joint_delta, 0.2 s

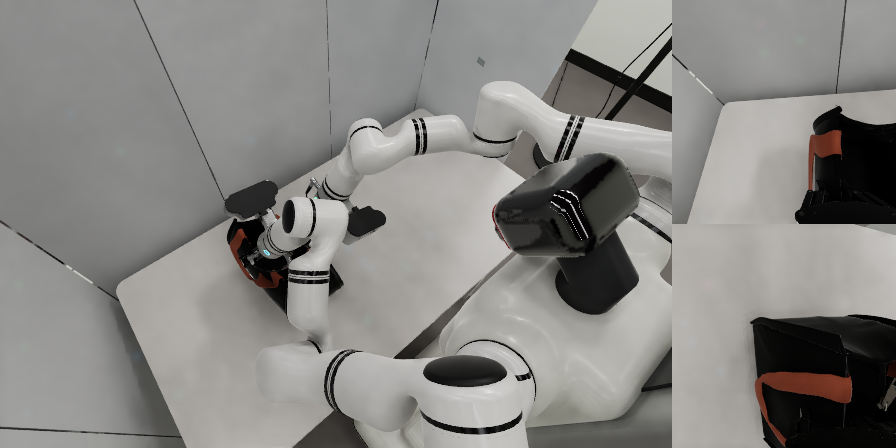R joints 94 112 -126 -39 -104 -60 56, 419 151 170, 21 37 -90, -4 93 37, 38. L joints -40 -108 95 98 170 104 -209, 451 252 180, 49 21 -85, 5 -98 -21, 20. Camera 55 323 866, 43 -33 -84, -62 -79 -1

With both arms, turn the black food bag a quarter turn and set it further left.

R518532526582533513411462 L512491509489521497479480
